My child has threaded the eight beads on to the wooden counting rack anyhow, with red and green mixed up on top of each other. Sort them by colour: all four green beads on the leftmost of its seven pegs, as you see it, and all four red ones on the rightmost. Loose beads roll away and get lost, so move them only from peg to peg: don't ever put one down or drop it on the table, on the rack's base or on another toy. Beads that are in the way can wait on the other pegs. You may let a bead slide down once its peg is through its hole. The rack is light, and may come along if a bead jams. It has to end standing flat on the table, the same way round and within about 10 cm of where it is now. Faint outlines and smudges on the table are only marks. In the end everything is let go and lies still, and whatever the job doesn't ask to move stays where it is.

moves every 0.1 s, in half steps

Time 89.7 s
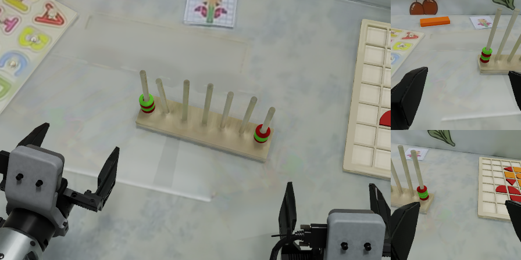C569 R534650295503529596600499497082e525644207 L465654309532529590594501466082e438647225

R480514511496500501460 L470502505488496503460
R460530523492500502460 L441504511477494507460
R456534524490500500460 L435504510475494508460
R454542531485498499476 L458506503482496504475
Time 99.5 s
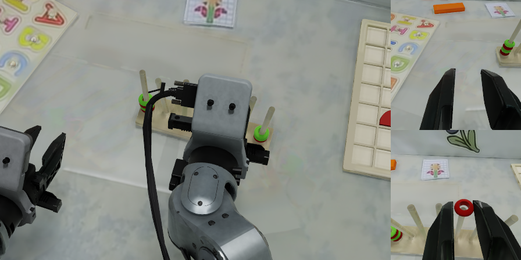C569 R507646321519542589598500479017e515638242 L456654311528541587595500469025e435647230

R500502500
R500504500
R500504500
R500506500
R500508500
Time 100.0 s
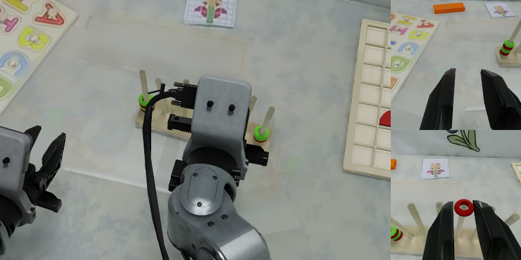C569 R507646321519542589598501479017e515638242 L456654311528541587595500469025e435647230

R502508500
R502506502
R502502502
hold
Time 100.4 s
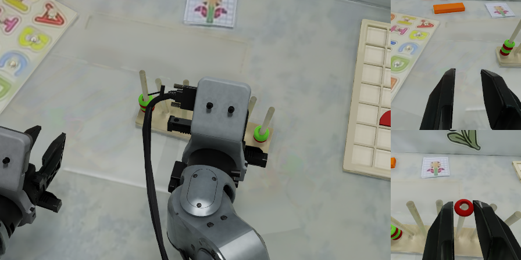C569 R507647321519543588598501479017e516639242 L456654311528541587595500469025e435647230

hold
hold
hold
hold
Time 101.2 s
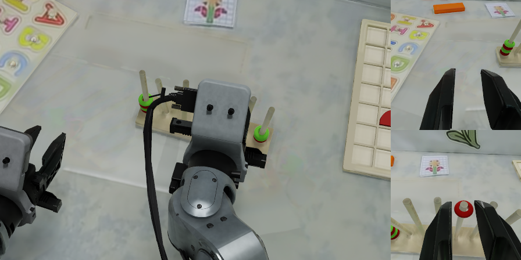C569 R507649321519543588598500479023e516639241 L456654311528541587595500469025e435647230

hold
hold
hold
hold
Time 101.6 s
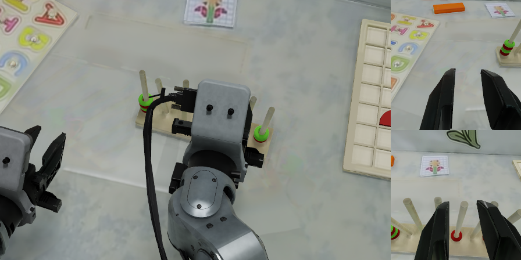C569 R507649321519542589598500479025e516639241 L456654311528541587595500469025e435647230

hold
Re504500501 Le500500500
Re509498504 Le500500500
R494500483
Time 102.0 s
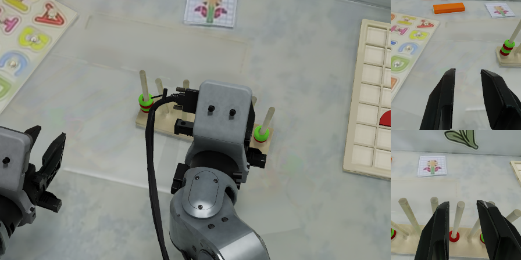C569 R508649321520542588598499478025e517639241 L456654311528541587595500469025e435647230

R492498483e507504492 Le500500500
R490496472
R507518466500492502500
R523538458500484502500
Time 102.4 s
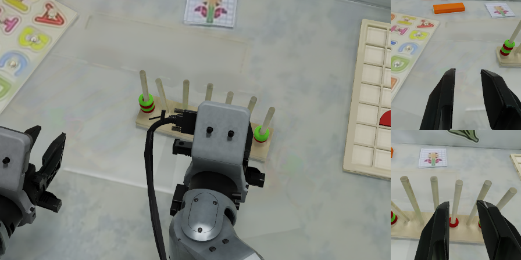C569 R509652315518543588598498480025e519641236 L456654311528541587595500469025e435647230

R530544461502478502500
R525538474505478503500
R519534485503482505500
R520528496503486503500
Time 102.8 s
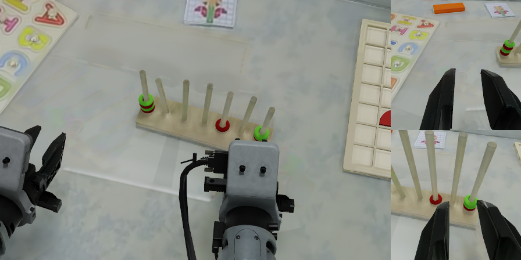C569 R514660310507543590600499493025e529643228 L456654311528541587595500469025e435647230

R520528496500490502500
R520524496500494502500
R518520496500496502500
R516514498
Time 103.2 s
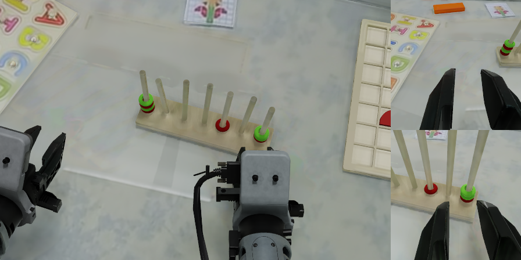C569 R516664309502543590600500498025e532643226 L456654311528541587595500469025e435647230

R513510503
R510510510
R511510514
R510506516
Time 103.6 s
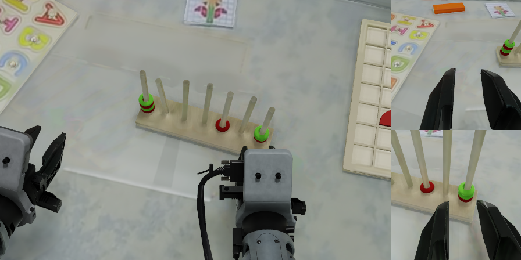C569 R516666311501543590600500499025e532643226 L456654311528541587595500469025e435647230

R508504510
R510500506
R509498504
R507496505
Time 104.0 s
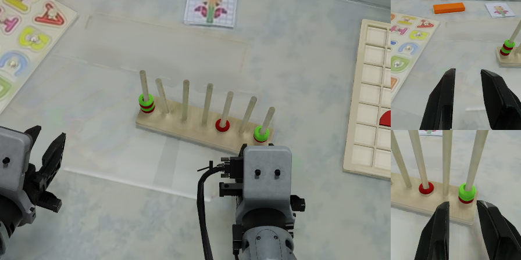C569 R516667312501543590600500499025e532643227 L456654311528541587595500469025e435647230

R509496502
R509496502
R507496503
R504498501
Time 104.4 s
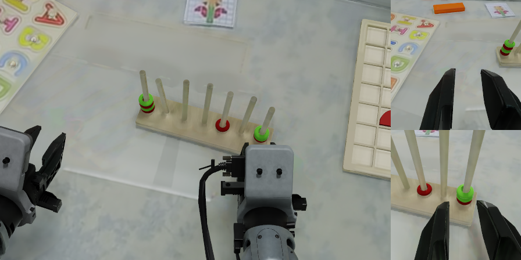C569 R517667312502543590600500498025e532642227 L456654311528541587595500469025e435647230

hold
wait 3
R504502507500498500500
R505502515
R505506521
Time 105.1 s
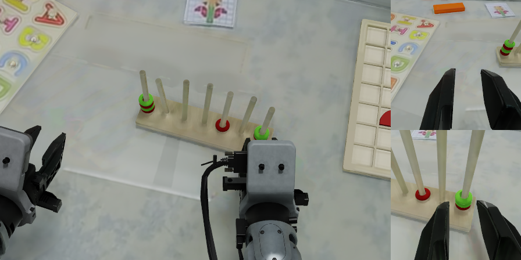C569 R518666314501542591600500498025e532642229 L456654311528541587595500469025e435647230

R505508523
R502508520
R503506514
R501504506
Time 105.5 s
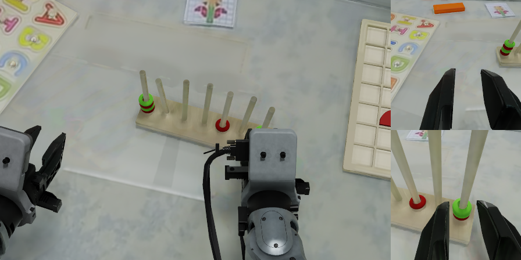C569 R518667317502543590600500498025e532641231 L456654311528541587595500469025e435647230

hold
R498500502500500500485
R498500502500500500485
R498500502500500500492
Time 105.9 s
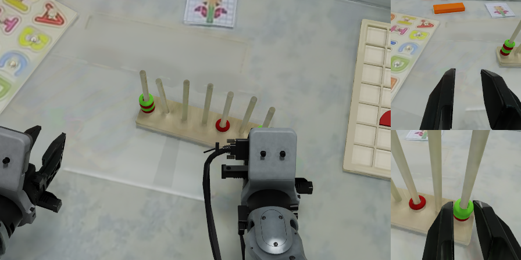C569 R518668317502543590600500498017e532641232 L456654311528541587595500469025e435647230

R500500502500500500493
R500500500500500500493
hold
R500486498
R502472498
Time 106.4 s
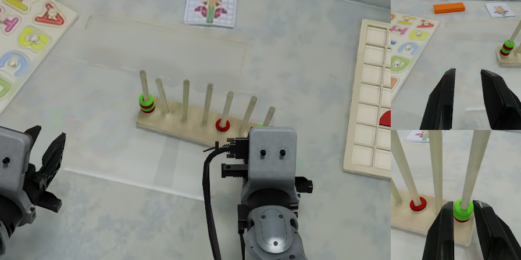C569 R518666317502542591600500498017e532641232 L456654311528541587595500469025e435647230

R501448496
R503434495
R501424494
R500422492
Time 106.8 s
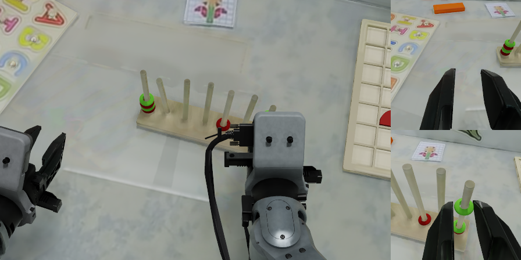C569 R518654317502541591600499498017e533640234 L456654311528541587595500469025e435647230

R500430492
R502438491
R495460495
R489476496
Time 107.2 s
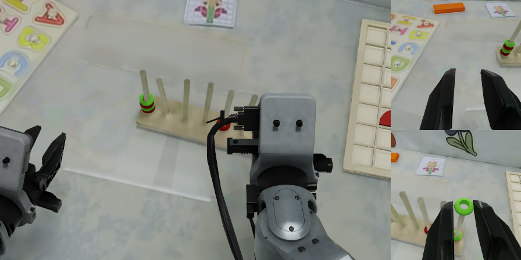C569 R518643317502541591600499498017e532638239 L456654311528541587595500469025e435647230

R465492508498506500490
R440498517498512500490
R450504515498510498490
R456506516497512497490
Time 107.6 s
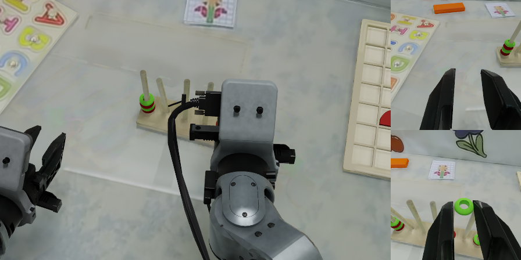C569 R510642319506542590600502492017e524638243 L456654311528541587595500469025e435647230

R452506517499512496490
R448504516500508498490
R462508513499508496490
R466508512499508496490
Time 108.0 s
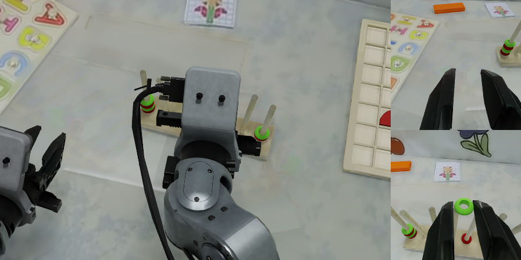C569 R502643322512543590599502486017e517637245 L456654311528541587595500469025e435647230

R466508512500506498490
R471506508
R482504504e486496503 Le500500500
R484502503502502498490
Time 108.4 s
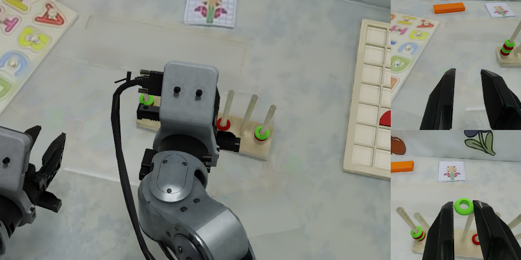C569 R498644324515543589599501483017e513635246 L456654311528541587595500469025e435647230

R480500504
R480502504500502498490
R486500503e497494507 Le500500500
R486504501
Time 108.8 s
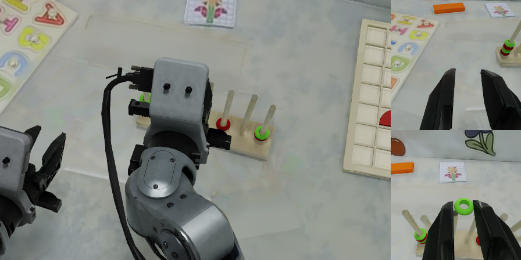C569 R497644325518542589598500480017e512634247 L456654311528541587595500469025e435647230

R482508502
R478508501500498500490
R482504500
R487500499
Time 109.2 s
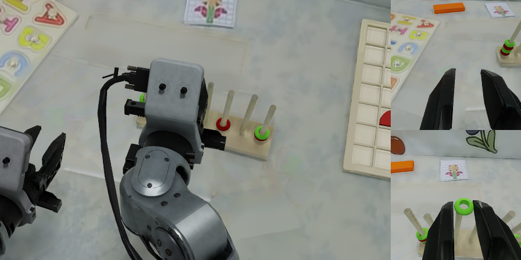C569 R496646325518543589598501480017e511634247 L456654311528541587595500469025e435647230

R490498500
R489498498
R489498498
R492498500
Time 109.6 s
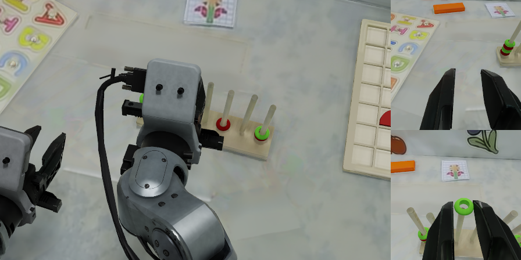C569 R495645325517543589598500481017e511634247 L456654311528541587595500469025e435647230

R496498499
hold
hold
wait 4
R502502498500496498490
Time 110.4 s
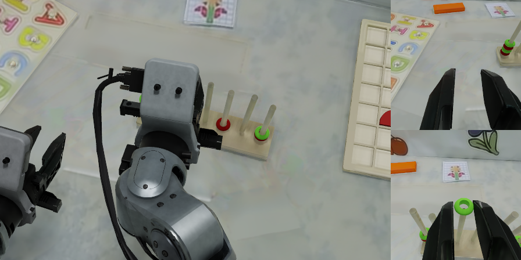C569 R495645325517542589598500481017e511634247 L456654311528541587595500469025e435647230

R502504498
hold
R500504500
R502504502
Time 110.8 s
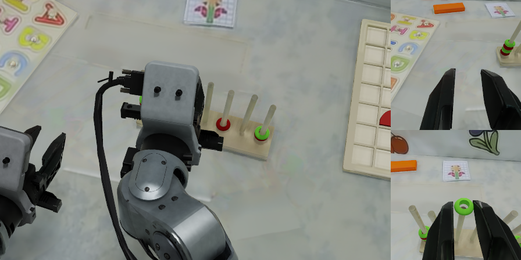C569 R495645324516542589598500482017e511634247 L456654311528541587595500469025e435647230

R502504502
R504504501
R504506501
R502506502
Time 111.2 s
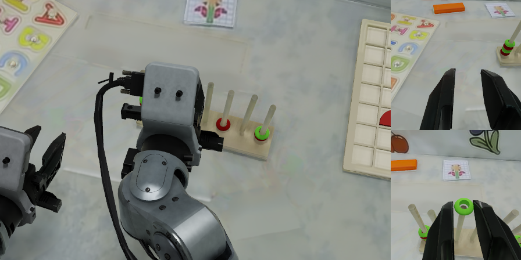C569 R495646324516542589598500483017e512635247 L456654311528541587595500469025e435647230

R502506502
R502508502
R502508502
R502510502
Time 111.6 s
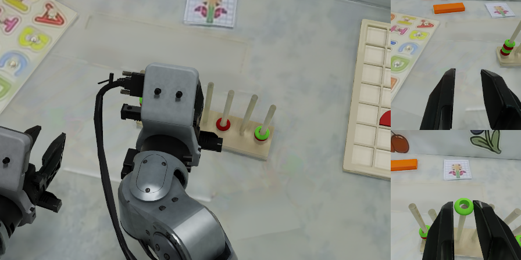C569 R494647324516542589598500483017e512635247 L456654311528541587595500469025e435647230

R502510500
R504504501
R504502501
R504502501
R504500501
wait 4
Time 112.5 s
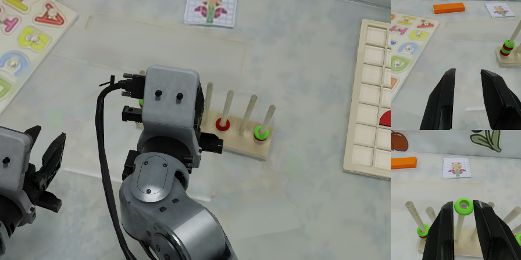C569 R495647324516542589598500483017e512635246 L456654311528541587595500469025e435647230

R500506500
R500514500
R500510500500500500514
R500504500500500500508
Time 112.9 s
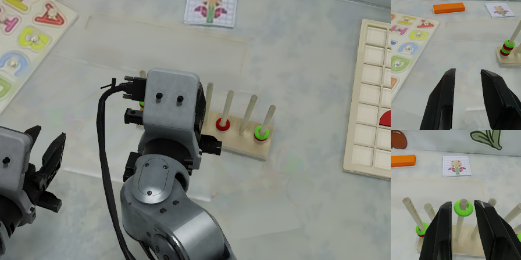C569 R495649324516542589598500483024e512635246 L456654311528541587595500469025e435647230

hold
hold
hold
hold
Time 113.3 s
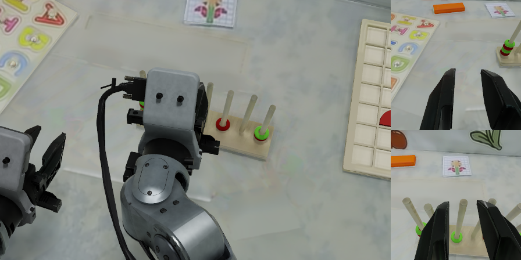C569 R495649324516542589598500483025e512635246 L456654311528541587595500469025e435647230

hold
Re502500502 Le500500500
Re507498505 Le500500500
R494500483
R492500483e509506494 Le500500500
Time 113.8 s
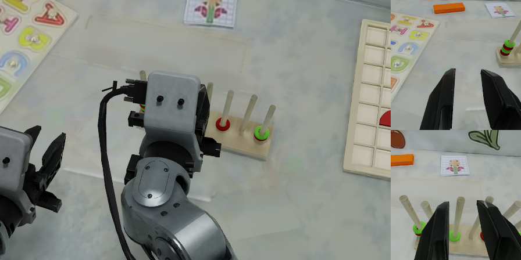C569 R495649323517542589598499482025e513636245 L456654311528541587595500469025e435647230

R491496469
R513512464500494502500
R538528459500490502500
R548532465500486500500
